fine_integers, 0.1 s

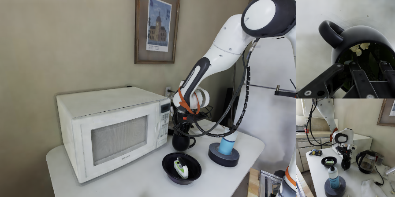R 473 -180 83, -2 0 -100, 27 96 0, 26. Camera 173 548 544, 59 -76 -28, -78 -62 4
47262,-18000,8256,-4190,-30981,17,2615

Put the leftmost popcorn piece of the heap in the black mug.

47355,-18226,12049,-4156,-31066,-45,2637
